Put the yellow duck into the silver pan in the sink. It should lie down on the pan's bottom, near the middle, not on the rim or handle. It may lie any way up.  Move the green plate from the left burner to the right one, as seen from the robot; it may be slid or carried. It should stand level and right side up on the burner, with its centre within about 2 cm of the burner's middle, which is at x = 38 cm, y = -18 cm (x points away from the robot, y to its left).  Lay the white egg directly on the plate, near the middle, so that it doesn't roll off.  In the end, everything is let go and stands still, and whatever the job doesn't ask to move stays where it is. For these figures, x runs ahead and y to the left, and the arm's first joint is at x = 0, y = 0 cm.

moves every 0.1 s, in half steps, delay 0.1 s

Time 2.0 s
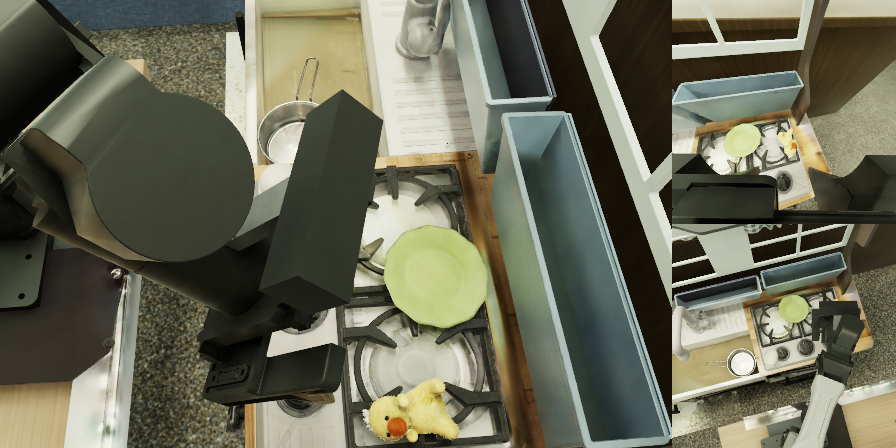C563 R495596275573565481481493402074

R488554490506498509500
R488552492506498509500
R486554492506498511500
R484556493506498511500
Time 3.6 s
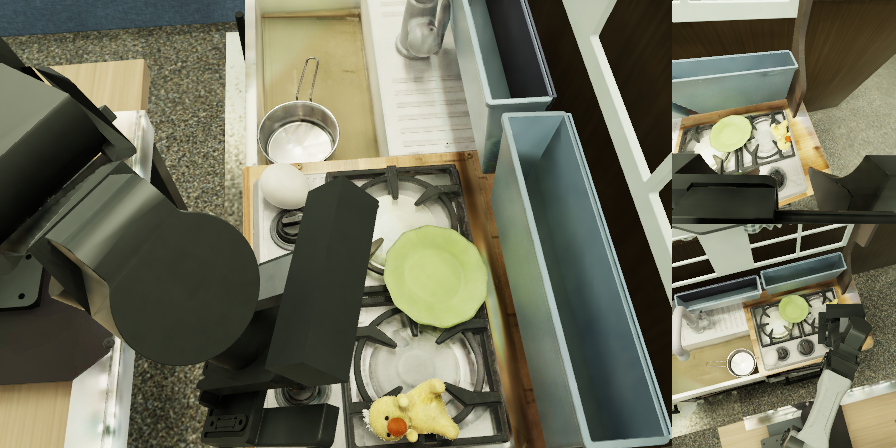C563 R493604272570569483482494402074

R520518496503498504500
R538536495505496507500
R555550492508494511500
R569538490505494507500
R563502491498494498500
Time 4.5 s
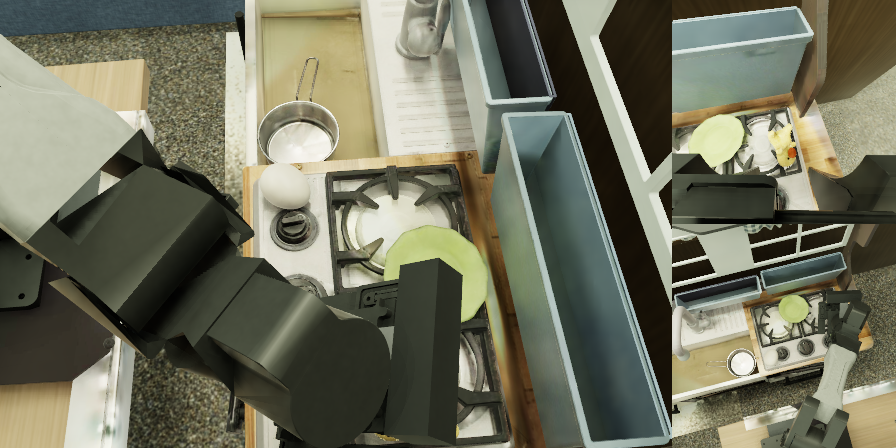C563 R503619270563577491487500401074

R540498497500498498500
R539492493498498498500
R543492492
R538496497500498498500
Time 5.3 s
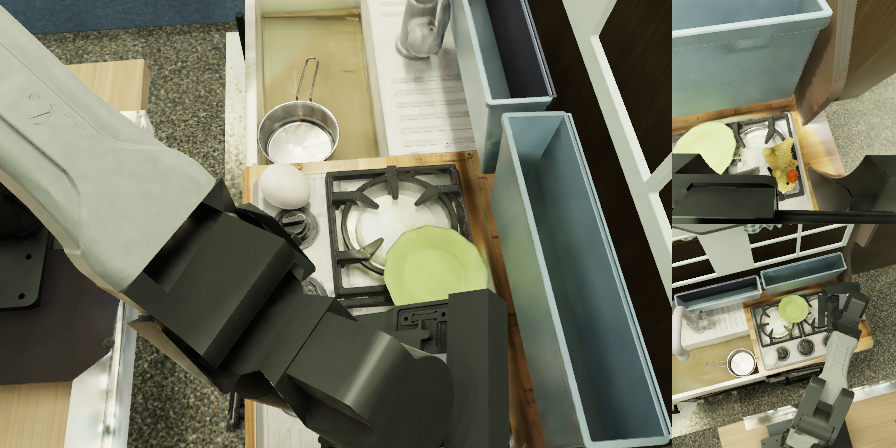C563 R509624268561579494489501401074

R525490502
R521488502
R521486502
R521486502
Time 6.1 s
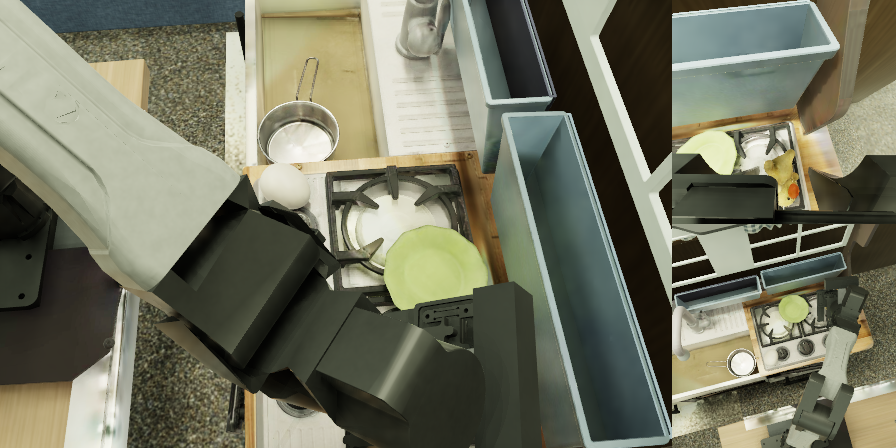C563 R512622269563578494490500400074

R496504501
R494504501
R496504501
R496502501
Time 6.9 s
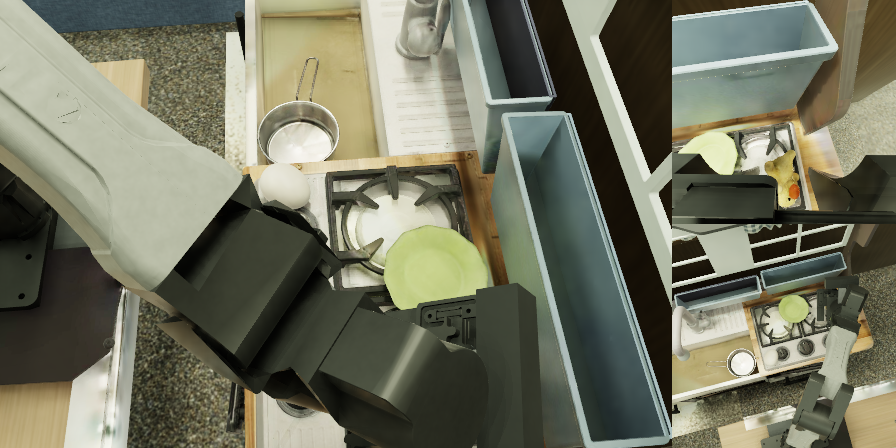C563 R512622269562578495490501401074

hold
R500500500500500500495
R500500500500500500495
R500500500500500500490
R500500500500500500490
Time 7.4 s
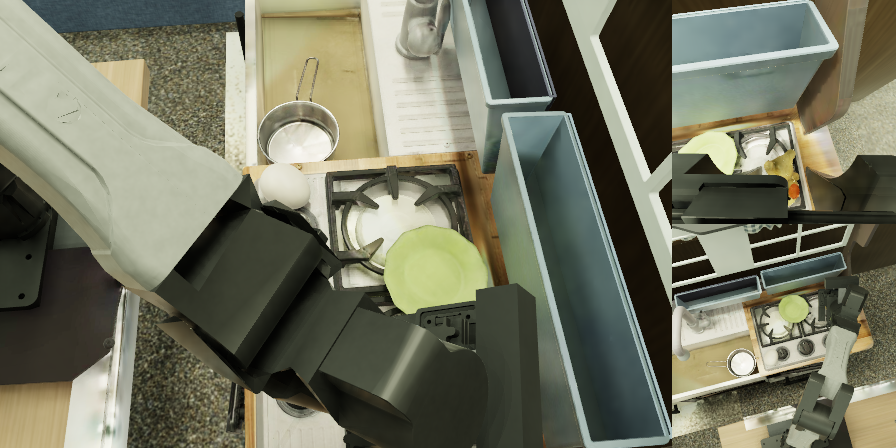C563 R512622269562578494490501401058

R500500500500500500490
R500500500500500500490
R500500500500500500490
R500500500500500500490
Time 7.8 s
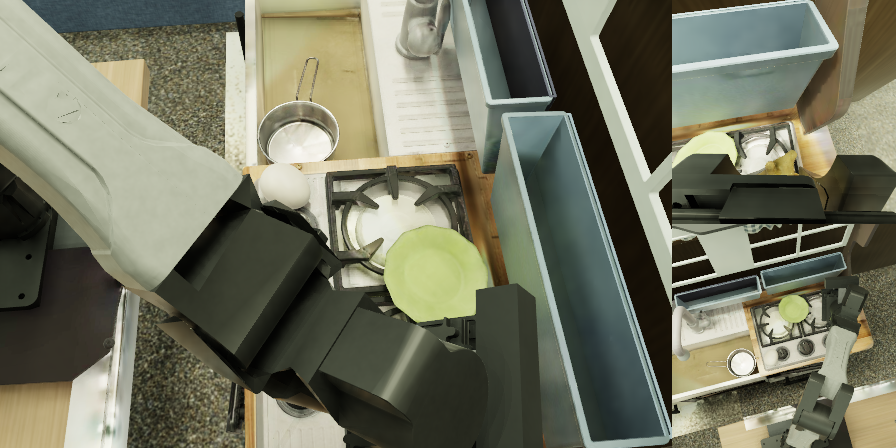C563 R512622269562578494490501401042

R500500500500500500490
R500500500500500500495
R500500500500500500490
R500500500500500500495
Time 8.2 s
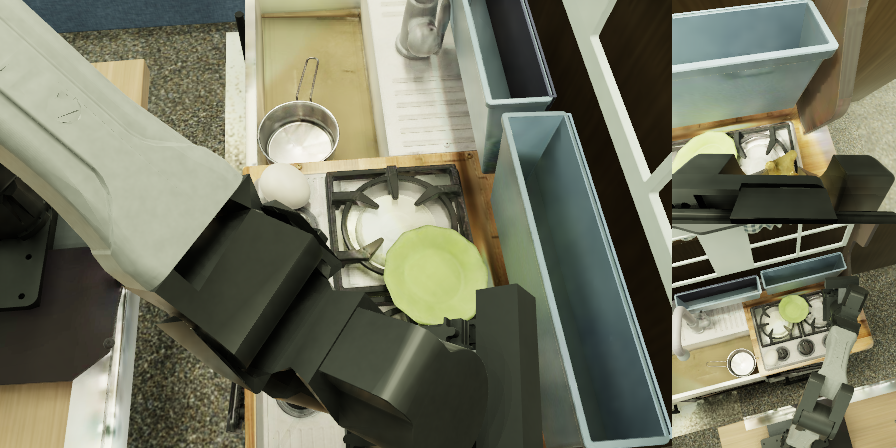C563 R512622269562578494490501401039

R500500500500500500495
R494456501494500491495
R489412504486502480505
R479400528486500478500
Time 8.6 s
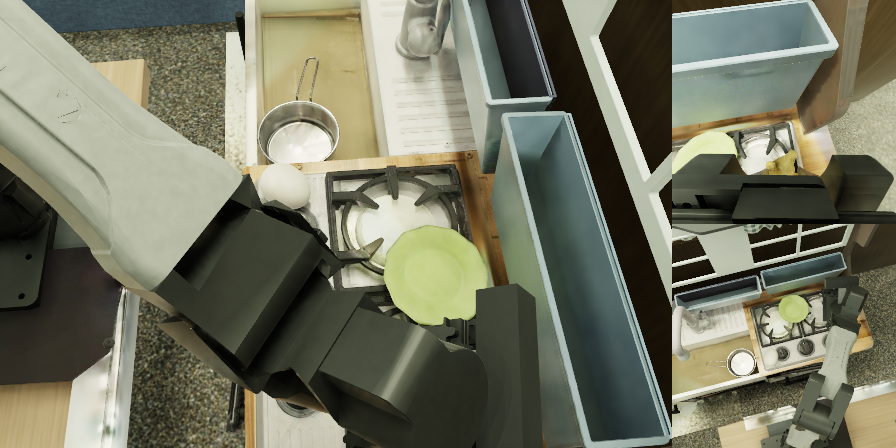C563 R511621269563578494489501401038

R471400554488500480500
R473428564492498487500
R467470577
R457498581503500504500
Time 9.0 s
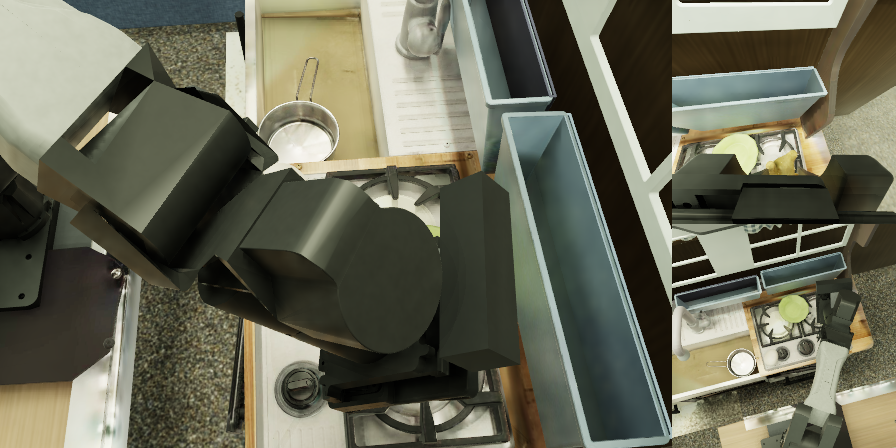C563 R510606277571570490491495400038

R450506584505502507500
R454500583503502506500
R456492583502502502500
R457492581
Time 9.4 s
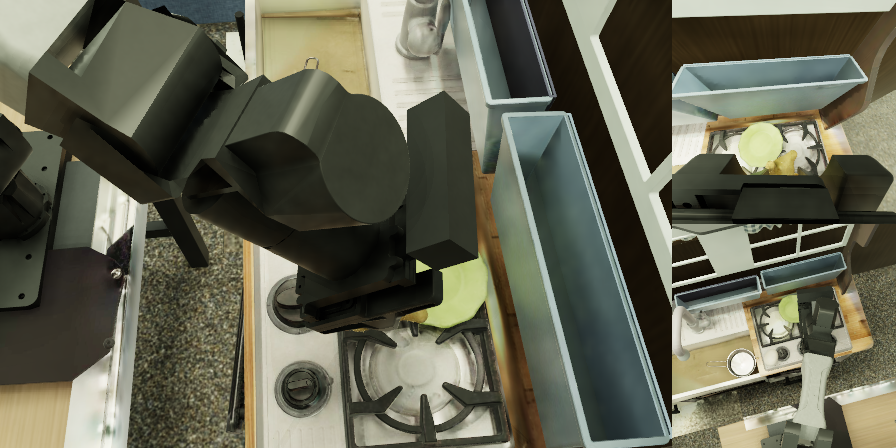C563 R504608292568573494494496400038

R456496581502504502500
R455498579503504504500
R455500577503504506500
R454502575503504506500
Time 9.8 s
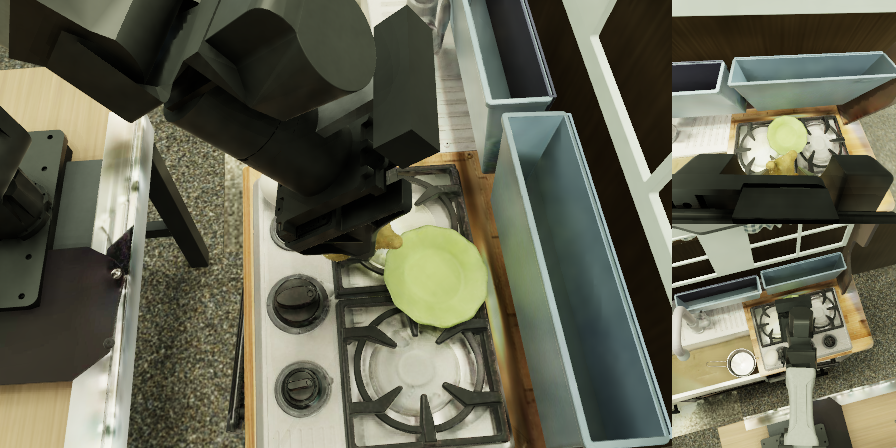C563 R500606307567574496497497400038

R452504575503506506500
R450506574503506506500
R450506574503506506500
R452506572503508504500
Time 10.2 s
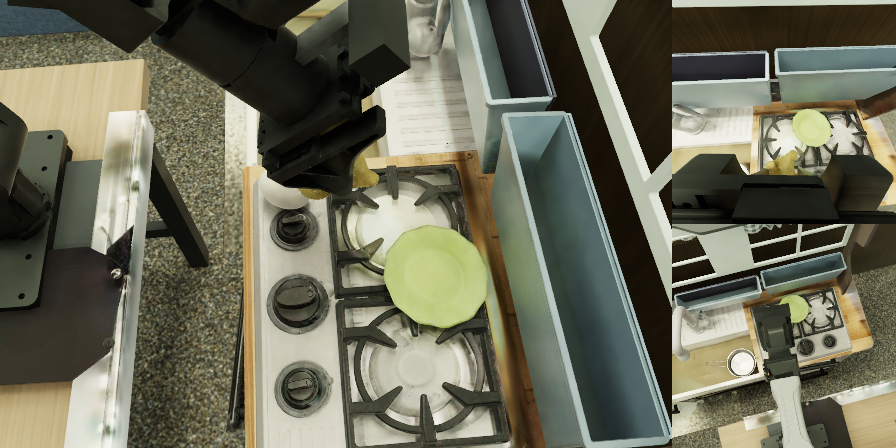C563 R495606323565576499500498400038

R453508569503508504500
R453514567501508504500
R455520565501510504500
R458522558501510504500
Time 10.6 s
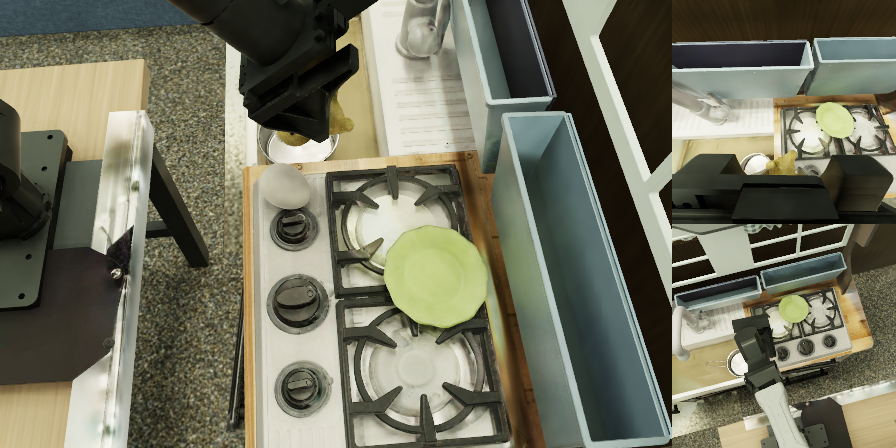C563 R490607335564577500502498400038

R467518534500510502500
R474520523500512502500
R477524518500510502500
R476528523499508504500
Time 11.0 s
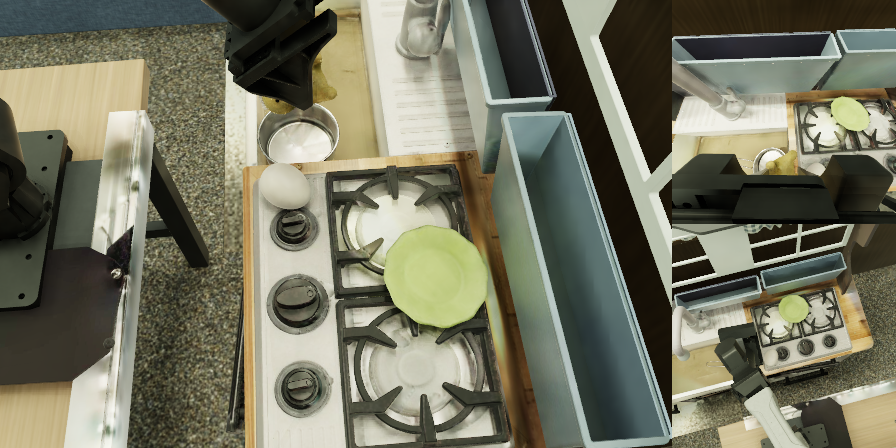C563 R487608343564577500501499400038

R477530518499506504500
R480528512499506504500
R483524507499506504500
R485522507
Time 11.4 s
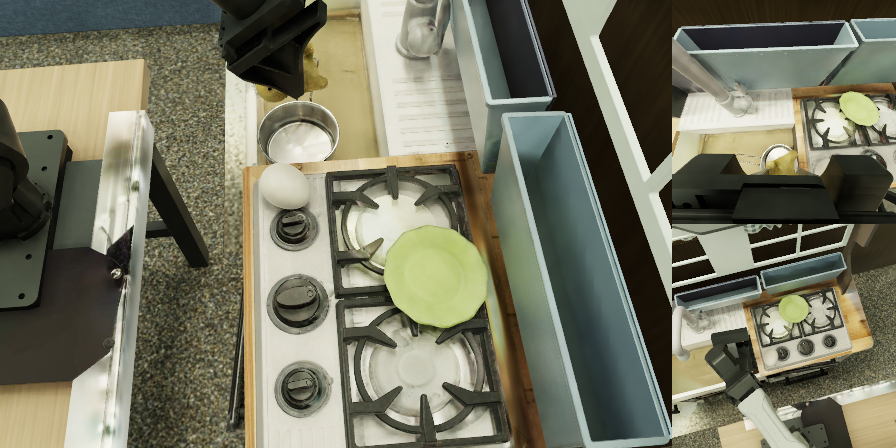C563 R485610347563578499500499400038

R485520507
R485518509
R485516507
R488514502
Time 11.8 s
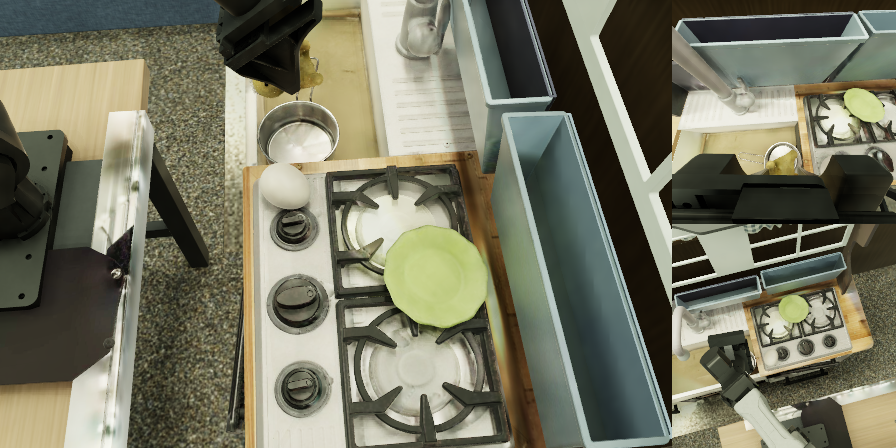C563 R484611350563578499499499400038

R491512495
R493512493
R493510493
R491510494
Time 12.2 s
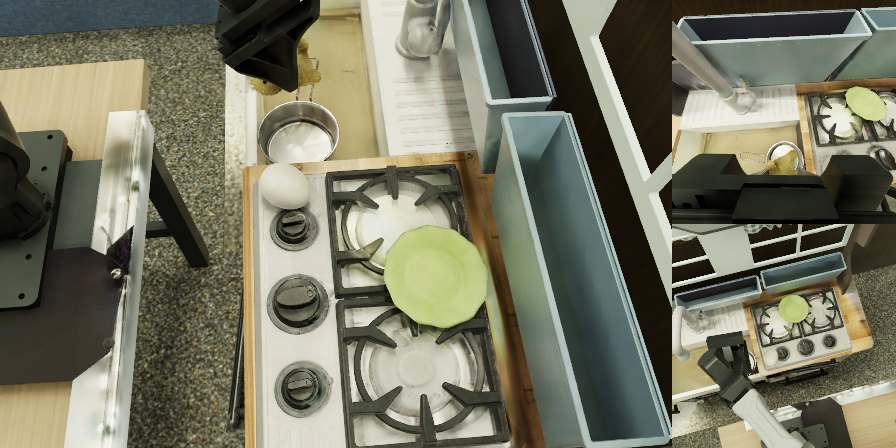C563 R484611350563578498498499400038

R491510494
R491510494
R493508495
R498502498
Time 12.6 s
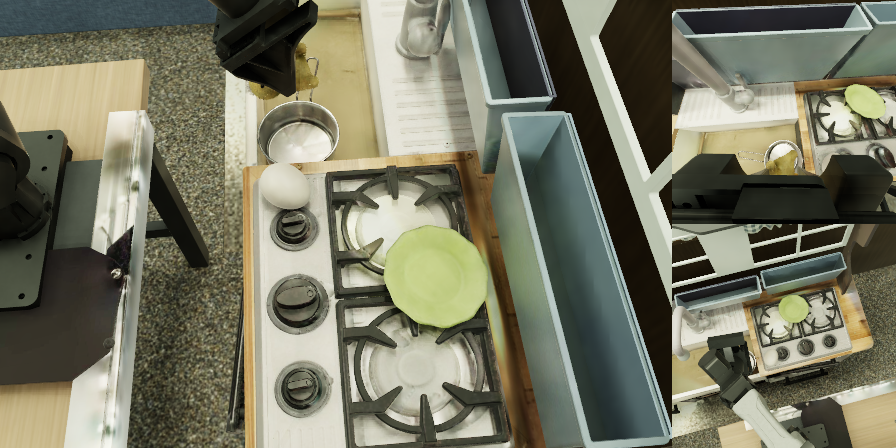C563 R483613349562579497498498400038

hold
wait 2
R511526504
R520554509502498500500
R524558510
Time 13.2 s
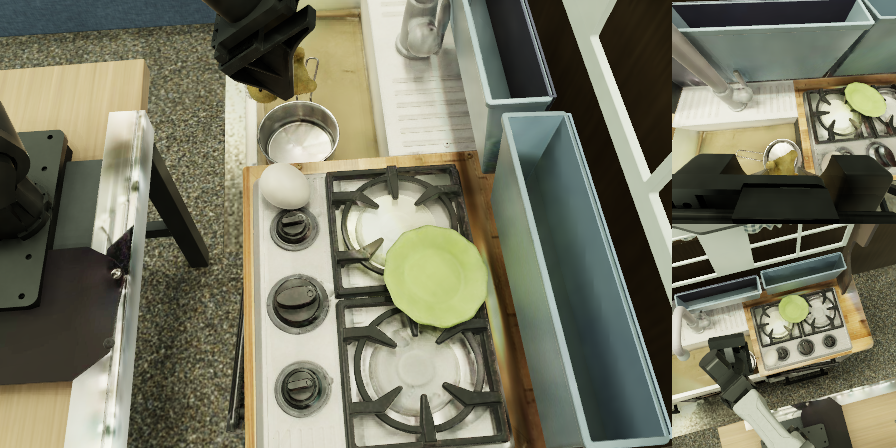C563 R483616349561579496498497400038

R529568515504498501500
R536562520506498499500
R536546522508498497500
R529544517508498499500
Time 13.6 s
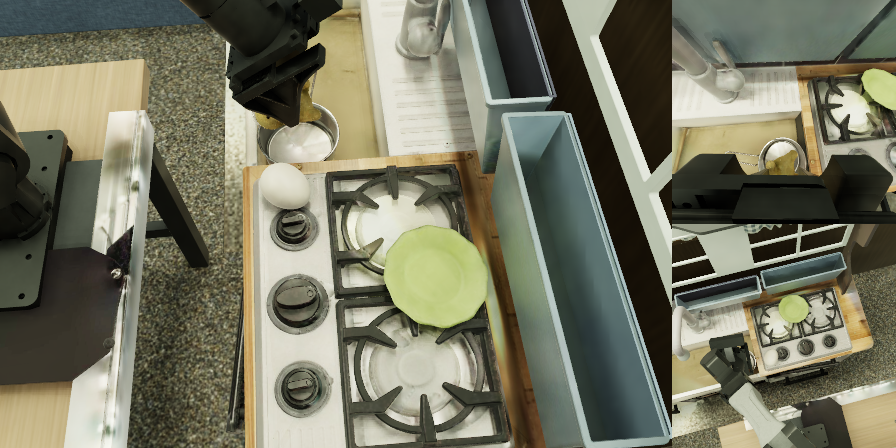C563 R484629350557582494498494400038

R525538514510498500500
R522540512511498502500
R516532511509498503500
R514528512509496503500
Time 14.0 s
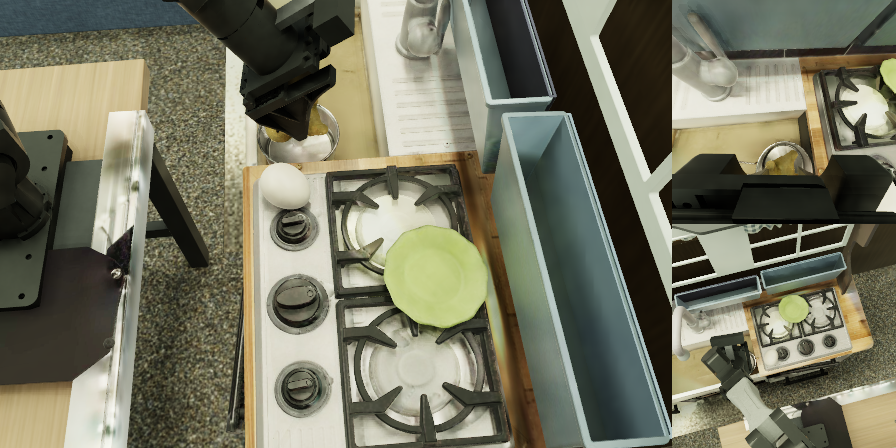C563 R485634350556583494497495400038

R514522512508496501500
R512524510508496501500
R510526508507496503500
R512524508507496503500
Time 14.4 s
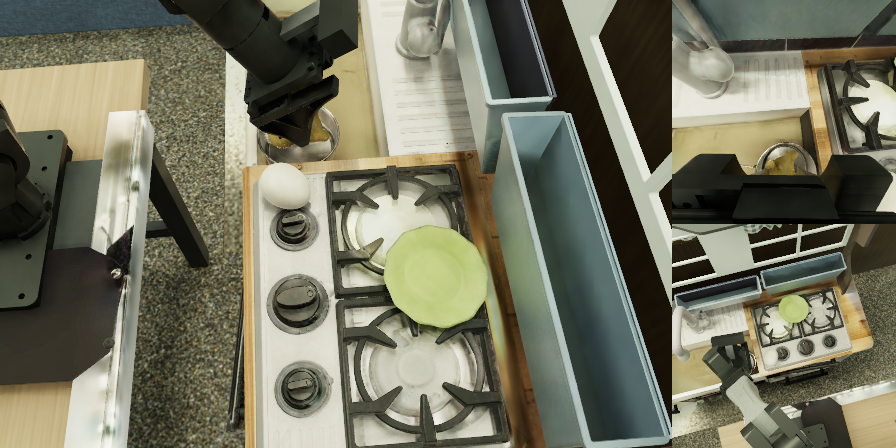C563 R485637350555583495498495400038

R512524508507498503500
R512522508507498503500
R512518508506498501500
R512512508508498501500
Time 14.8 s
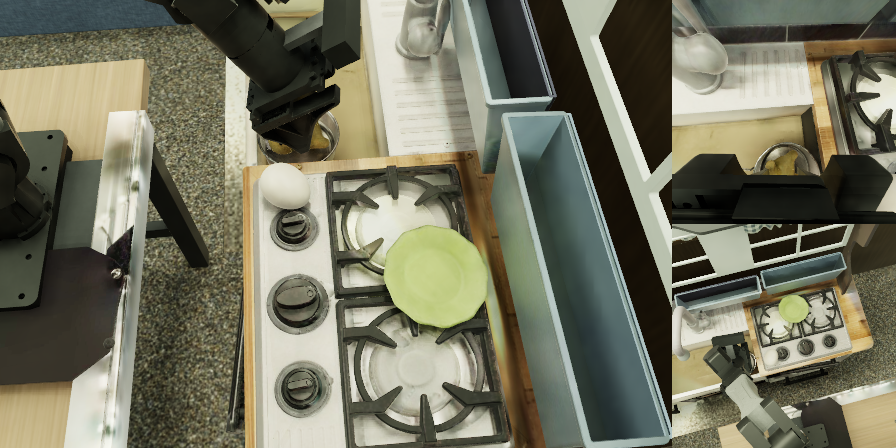C563 R485640351554584495498495400038

R512506508508498501500
R511506506508498501500
R509506506506498501500
R509506506506498501500
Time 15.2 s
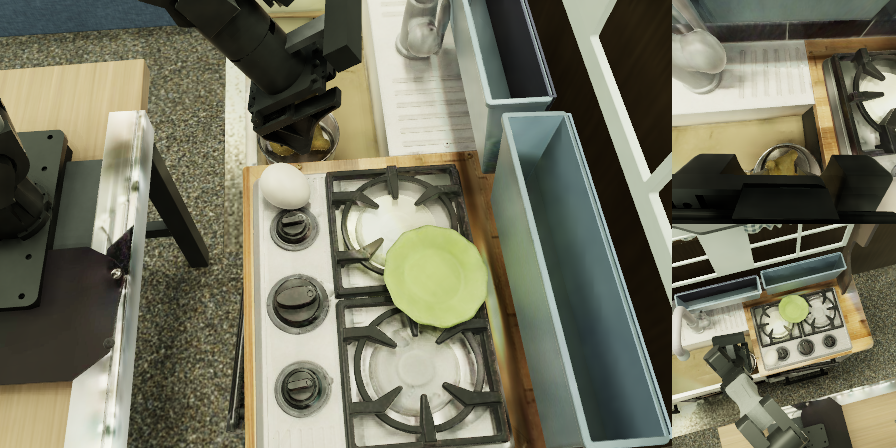C563 R486640351554584496498497400038

R507504505
R507502505
R507498505
R505498503
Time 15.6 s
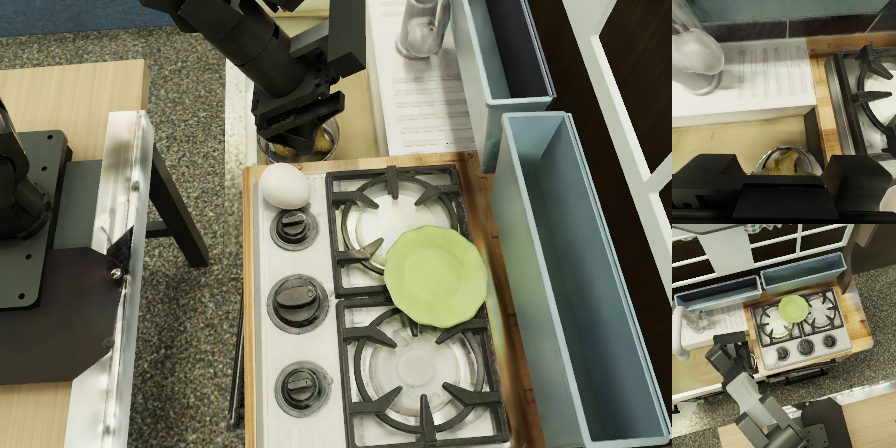C563 R486641351553585498498499400038

R504498501
R504496501
R504496501
R504496501
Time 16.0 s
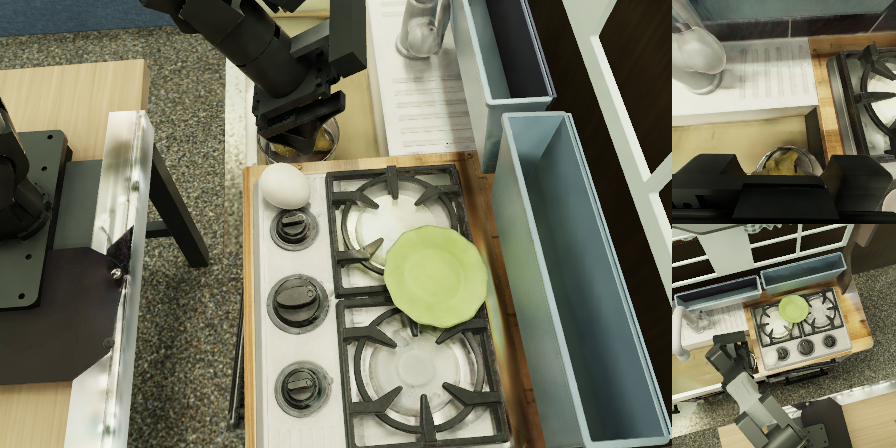C563 R486641351553585498499499400038

R504498501
R504496501
R504496501
R504496501
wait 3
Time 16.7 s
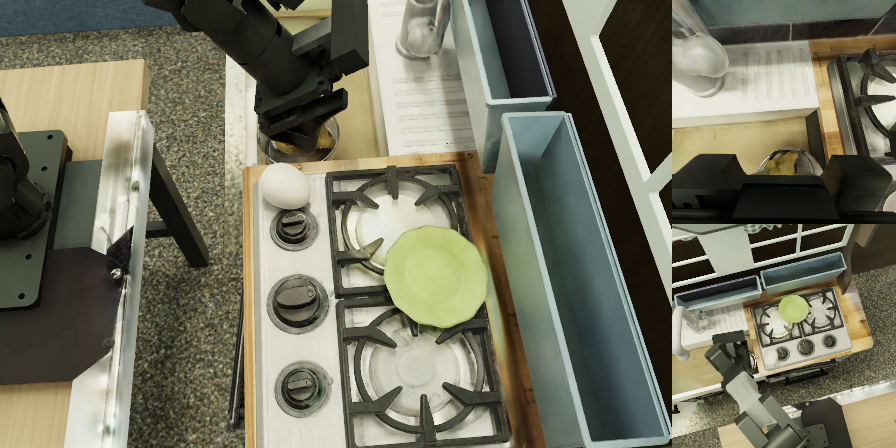C563 R487641352554584499499499400038

hold
R498502498498500500514
R498502498498500500511
R498502498500500500507
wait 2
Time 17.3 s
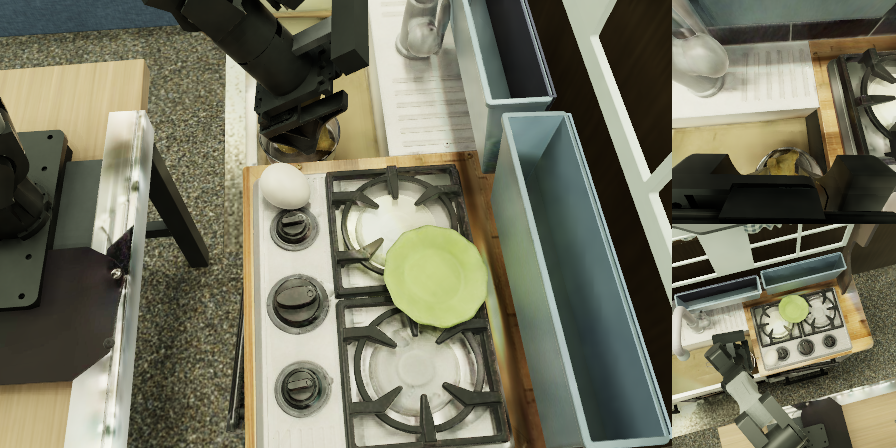C563 R487641352554584499499499400047

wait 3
R498472498499500494500
R498444498498500490500
R499412496499500482500
R501388496498502476500
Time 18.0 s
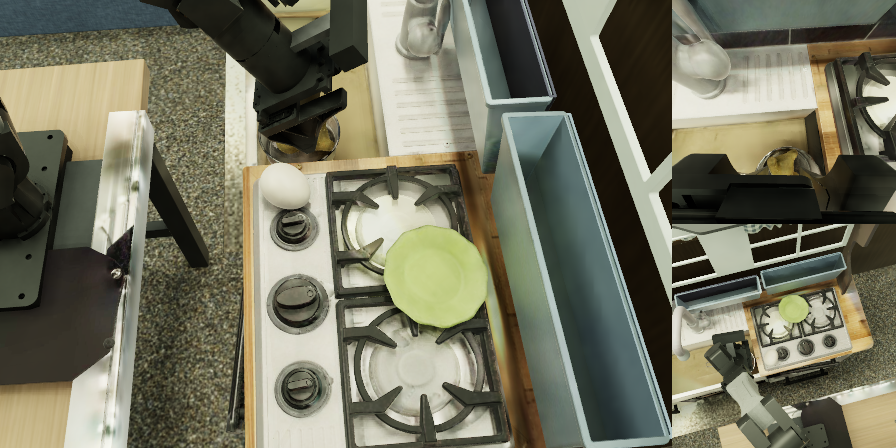C563 R487636351557582499498500400047

R499370494495502470500
R494362491490502467500
R507372458487504464500
R519386425487504462500
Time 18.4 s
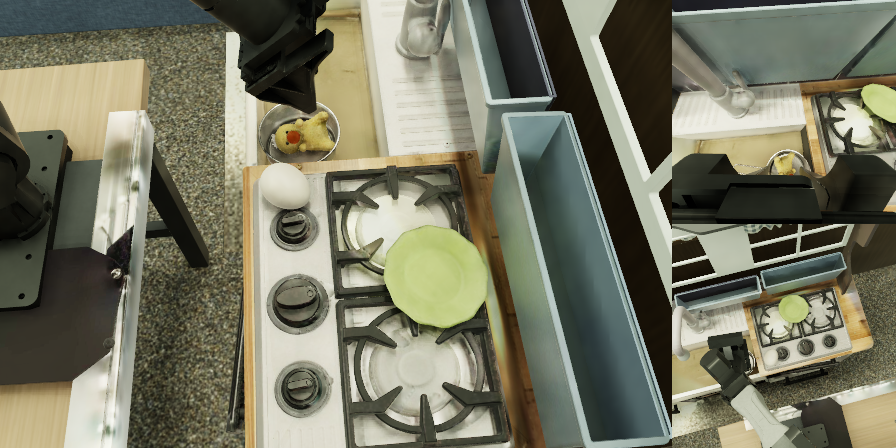C563 R489616352571570500499501400047

R525428402487504470500
R523468390486504476500
R521496401487500482500
R513502445492492489500
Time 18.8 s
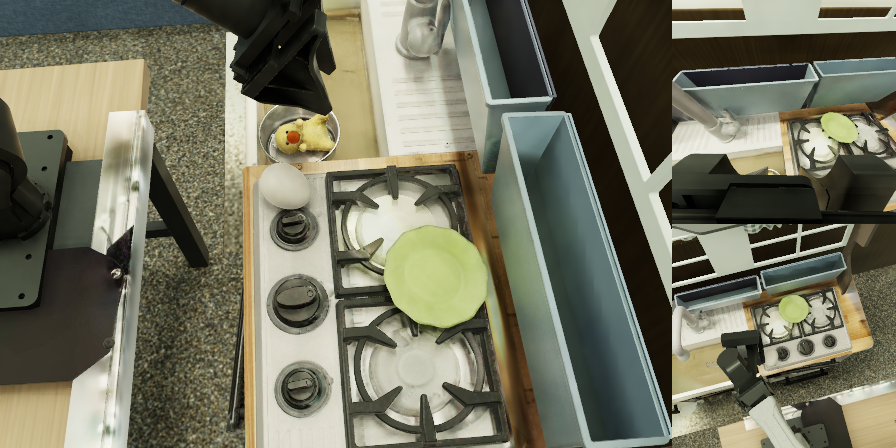C563 R493607335580560490491495400047

R521488456495490485500
R528476454500488478500
R532476438499490474500
R523480455498490480500
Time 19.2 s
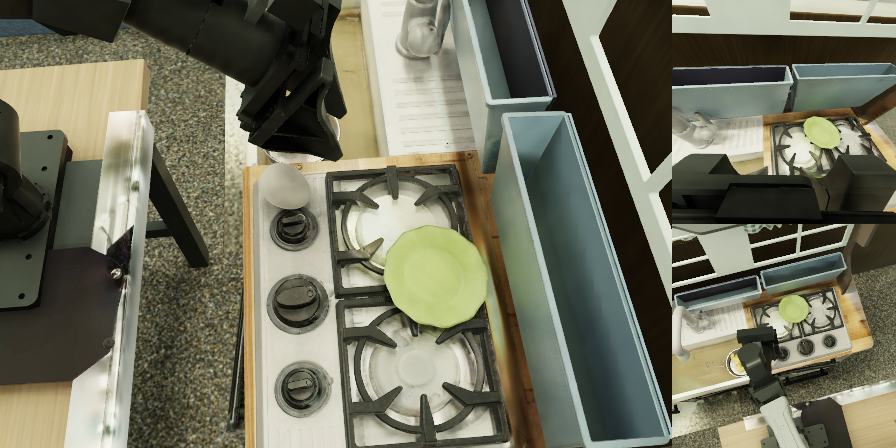C563 R497607323583555488490494401047

R524482461498488480500
R525484459500486478500
R525490445500488478500
R516494463499490484500
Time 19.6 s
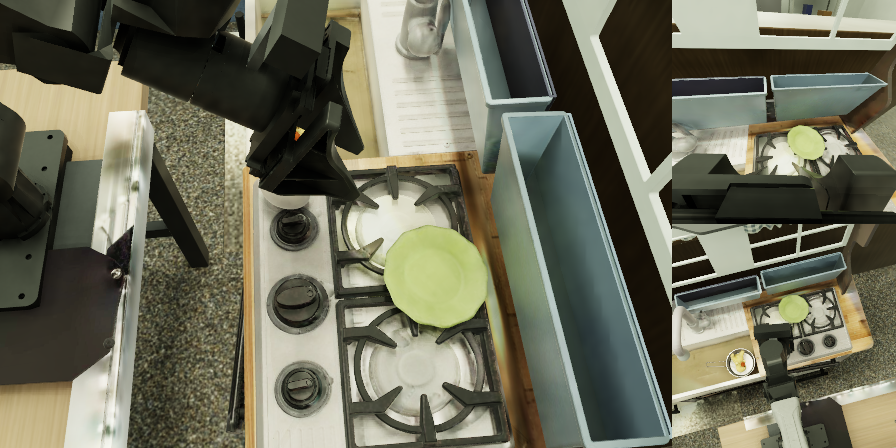C563 R500606311587547486487494401047

R506508487501486496500
R496522499503486508500
R489534496505488515500
R487530498502492514500
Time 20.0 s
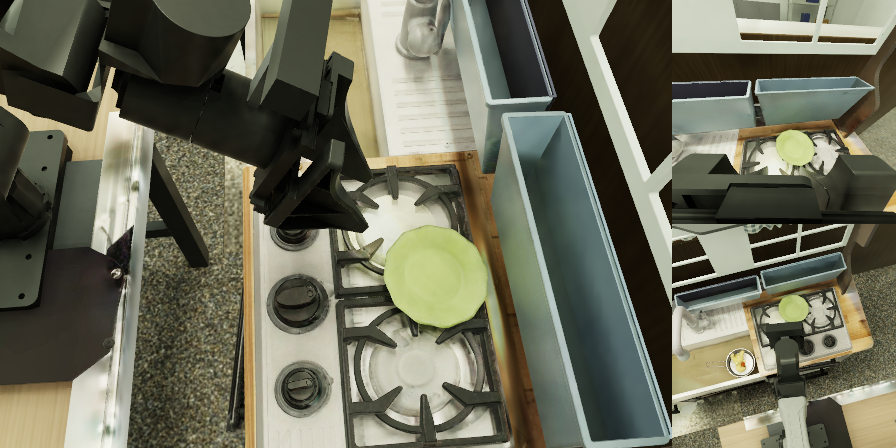C563 R501607308587548489490494401047

R486528502502492514500
R485522505504492513500
R484524501505494515500
R484526499505494515500
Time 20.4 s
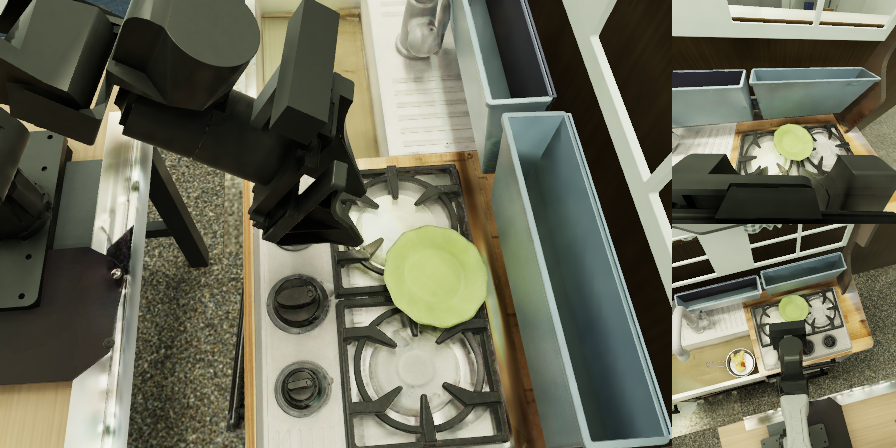C563 R499610307585552490492495400047

R486522500504494513500
R488518500504494511500
R490514502504494511500
R492510503504494509500
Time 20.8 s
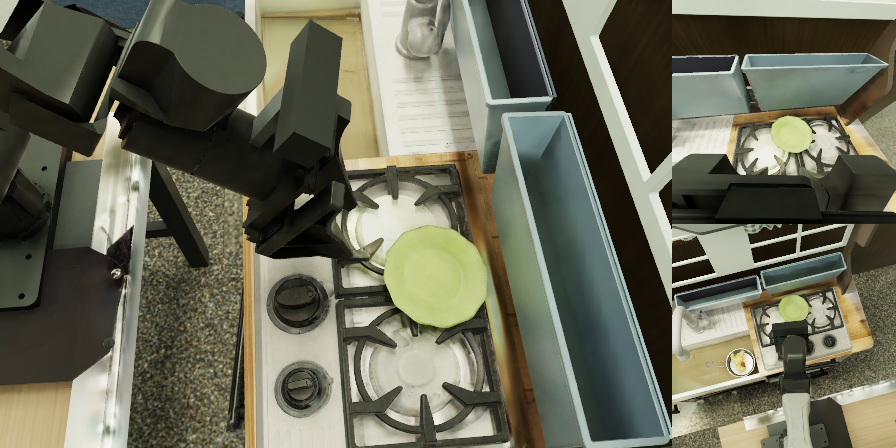C563 R497614306582557491492496400047

R497504507503496506500
R499500506
R499498506
R499498506
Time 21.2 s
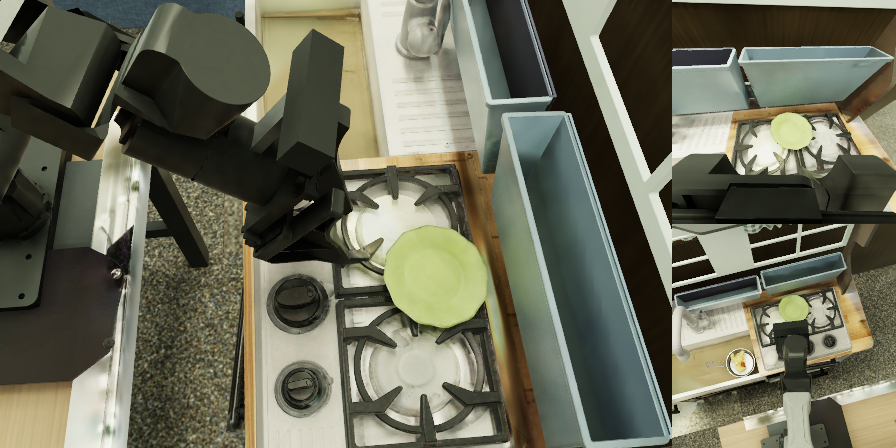C563 R497615306581558492493496400047

R499498506
R501498506
R501496504
R501496504
hold
